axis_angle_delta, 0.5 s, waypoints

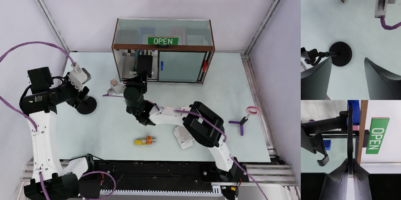R 389 55 246, 100 -3 0, 0 0 100, 6. L 263 302 286, 69 -41 -59, -66 -70 -28, 51. Camera -169 6 955, 51 2 -86, 2 -100 -2

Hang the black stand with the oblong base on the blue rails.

right position: 1.6 -0.1 -0.1; rotation: -0.12 0.41 -0.91 0.2; gripper: 0.0
left position: 0.0 0.0 0.0; rotation: 0.70 -0.68 -0.21 0.1; gripper: 5.2
